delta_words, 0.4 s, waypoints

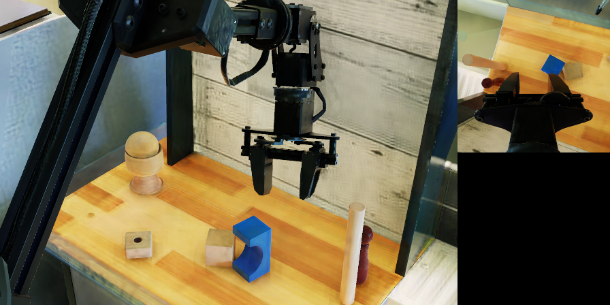R 58 405 557, -5 90 -43, -92 13 36, 41. Camera 508, 0 55 84, 100 0 0

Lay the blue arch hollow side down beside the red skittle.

R left 13 down 13 near 5 tipaway 4 cw 27 tipleft 5 open 2
